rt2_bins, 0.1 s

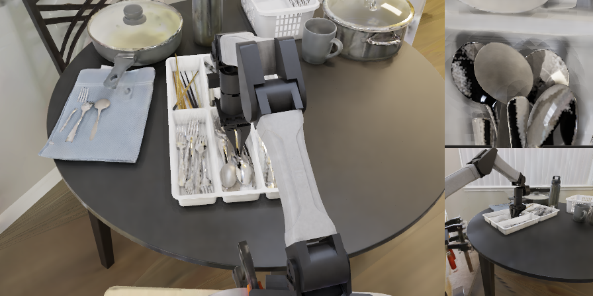R 426 125 23, -5 -4 -100, 21 -98 2, 6. Camera -354 125 819, 70 3 -71, 5 -100 0

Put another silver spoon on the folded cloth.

0 123 127 144 128 128 128 255
